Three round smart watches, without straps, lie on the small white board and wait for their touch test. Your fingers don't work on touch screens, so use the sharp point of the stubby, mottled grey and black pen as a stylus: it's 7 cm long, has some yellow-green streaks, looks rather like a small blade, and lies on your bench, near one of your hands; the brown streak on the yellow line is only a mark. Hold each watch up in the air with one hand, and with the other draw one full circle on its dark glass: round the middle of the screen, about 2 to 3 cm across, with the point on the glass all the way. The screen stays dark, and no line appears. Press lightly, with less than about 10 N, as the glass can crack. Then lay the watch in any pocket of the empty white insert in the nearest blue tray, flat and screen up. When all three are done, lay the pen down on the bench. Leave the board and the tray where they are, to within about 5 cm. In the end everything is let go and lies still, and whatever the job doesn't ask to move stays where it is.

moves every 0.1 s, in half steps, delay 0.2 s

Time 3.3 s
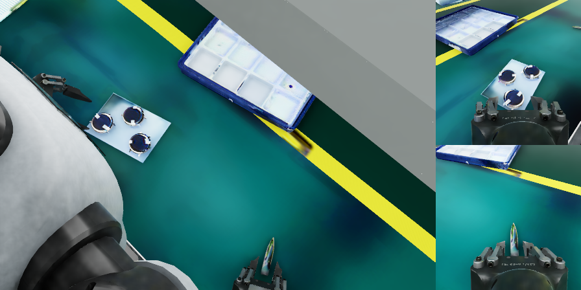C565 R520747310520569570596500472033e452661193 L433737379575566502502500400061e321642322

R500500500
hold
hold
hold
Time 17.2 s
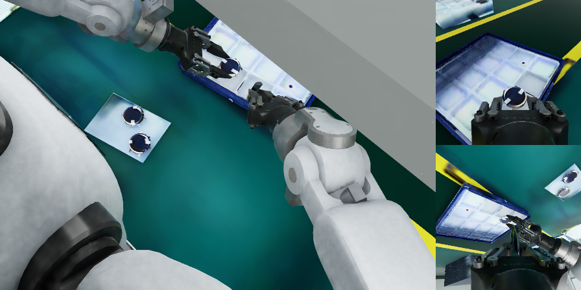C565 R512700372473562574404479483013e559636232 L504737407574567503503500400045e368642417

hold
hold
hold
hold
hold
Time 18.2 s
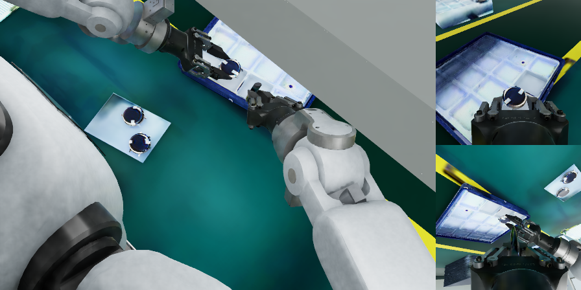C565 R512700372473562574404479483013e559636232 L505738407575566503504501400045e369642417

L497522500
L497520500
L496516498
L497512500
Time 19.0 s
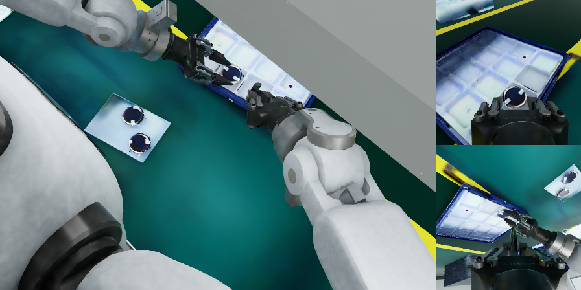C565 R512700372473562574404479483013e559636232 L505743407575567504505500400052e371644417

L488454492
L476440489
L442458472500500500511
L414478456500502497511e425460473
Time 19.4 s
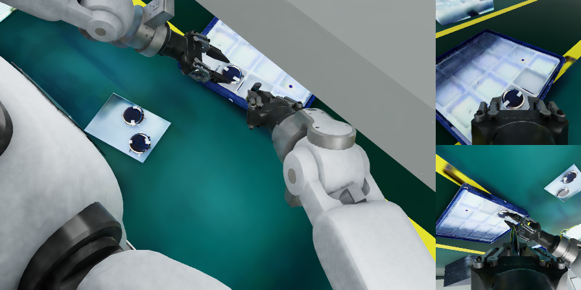C565 R512700372473562574404479483013e559636232 L502736406574567504505500400050e366640416

L387498440499504501508e417450465
L380500439
L381494440
L377500438
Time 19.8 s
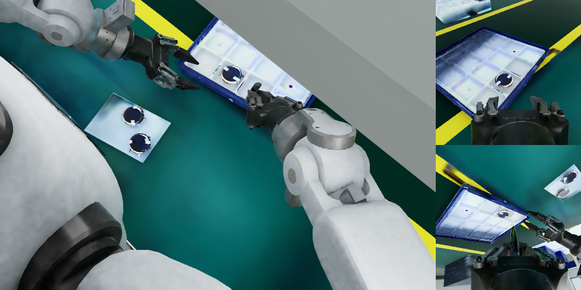C565 R512700372473562574404479483013e559636232 L479733397575566504504501400060e351628410

L385508442499504501500
L396512448
L414520459
L429526467
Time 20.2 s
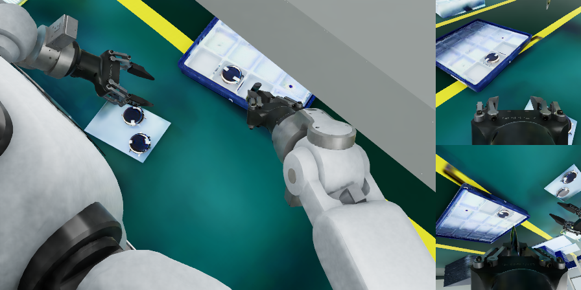C565 R512700372473562574404479483013e559636232 L458734387575566502502501400060e344617406

L452522476
L461520487
L481510493
L490506498
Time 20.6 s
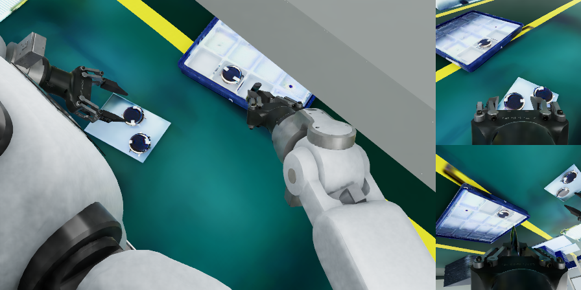C565 R512700372473562574404479483013e559636232 L450738383575566502502500400060e342614404

L496502501
L496502501
hold
hold
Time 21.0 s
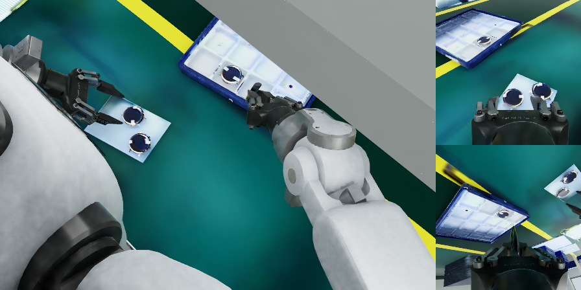C565 R512700372473562574404479483013e559636232 L449738383574567502502500400060e342614404

hold
L510510499
L520518501499498499500
L524524503
L520526504
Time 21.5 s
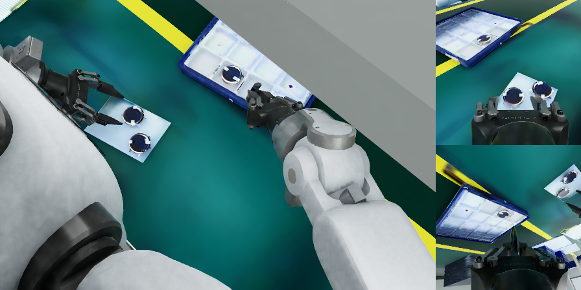C565 R512700372473562574404479483013e559636232 L450740382575567502503500400060e343616405

L514522504
L511518503
L507516505
L506512503
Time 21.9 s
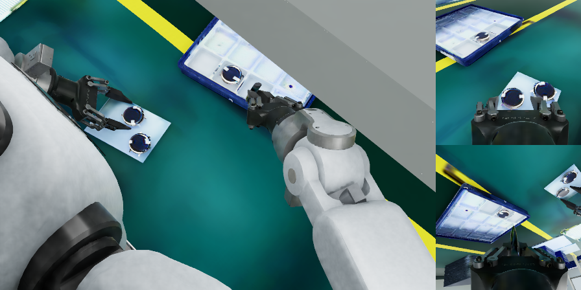C565 R512700372473562574404479483013e559636232 L453744383575566502503500400060e345621406

L503506503500498500470
L503502500500498500470
L503500500500500500478
L503500497499500501486
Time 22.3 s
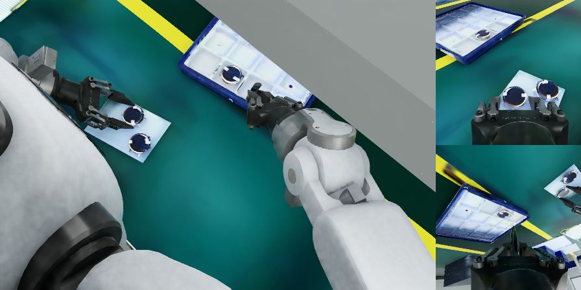C565 R512700372473562574404479483013e559636232 L453746384575566503504500400045e345623407

L503500497499500501486
L501500499500500500486
L503482497
L504464499
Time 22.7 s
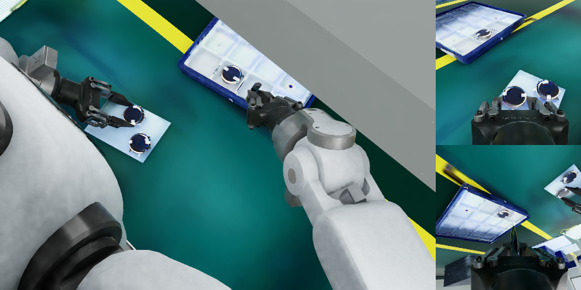C565 R512700372473562574404479483013e559636232 L453746383574567503504500400045e345622407

L532442503
L561430505
L602430505500504497490
L620440508
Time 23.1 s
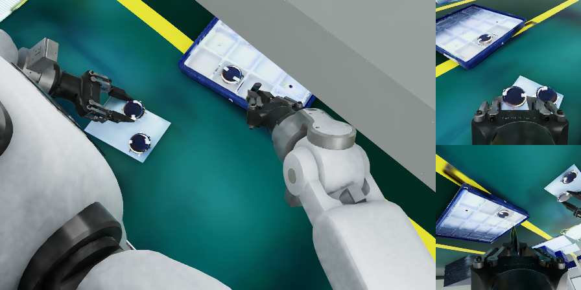C565 R512700372473562574404479483013e559636232 L458737384574568503504500400045e345621407

L635444510500504494490
L634450511
R492500518 L624456515
R484502536 L615460517e556580514
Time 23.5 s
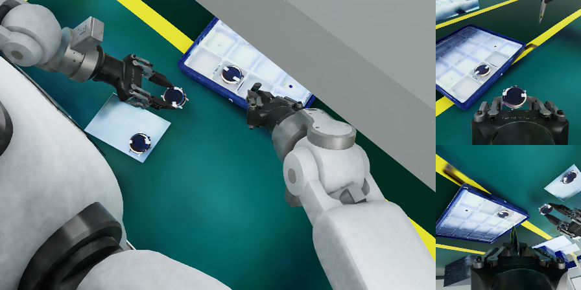C565 R512700372473562574404479483013e559637233 L482728385574567500502499400045e352630410

R476508557 L593468513501502499490e551568508
R474510569 L577474511
R476516562 L553482511
R482522549 L541484509
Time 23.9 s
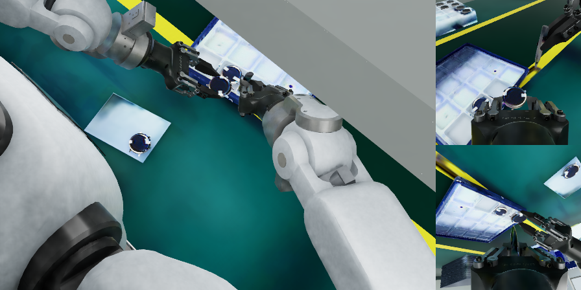C565 R507701382473562574404479483013e560641242 L501722387574567500500499400045e362642413

R494526529 L518494505
R496524517 L508496503
R501516507 L503498503
R501508501 L501498501
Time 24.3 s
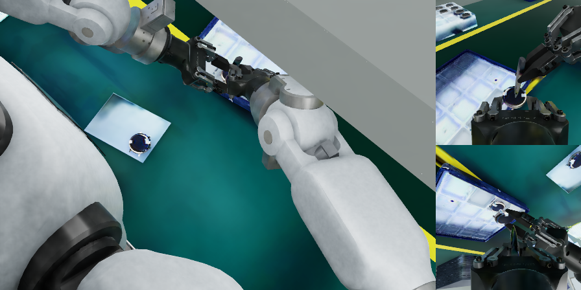C565 R505705389473561574404479482013e561645251 L506720388574567500501500400045e366646414

R503504500 Le504492504
R503504500 Le504492504
hold
hold
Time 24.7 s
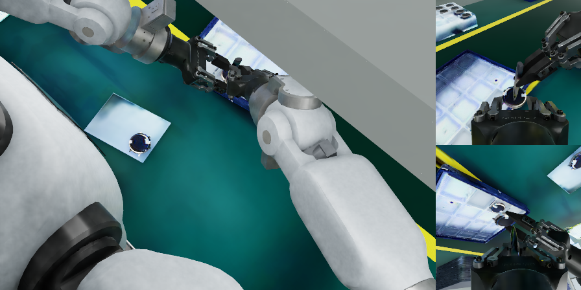C565 R504706389473561574404479482013e561646251 L507720388575567500500500400045e367645415

hold
hold
hold
hold
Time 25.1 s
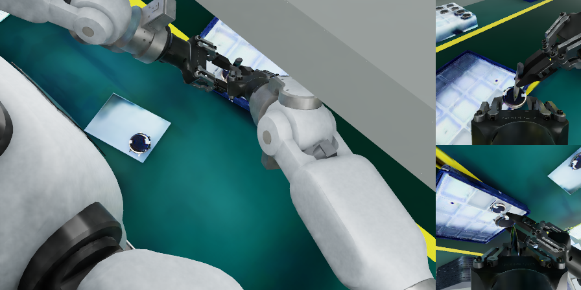C565 R505706389473562574404479482013e561646251 L507720388574567500501500400045e367645415

hold
R501502499
R501504499
R503506497
R503504497
